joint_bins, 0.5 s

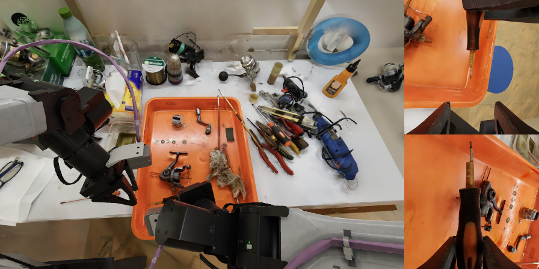R joints 77 92 49 -16 24 -38, 149 33 95, 50 37 -78, 78 19 59, 21. L joints -19 92 57 -72 38 59, 158 145 124, -43 -51 -75, -81 -15 56, 37. Camera 55 13 567, 47 -5 -88, -6 -100 3

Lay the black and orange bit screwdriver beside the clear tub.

136 135 131 136 142 128 0 122 133 131 129 133 121 106
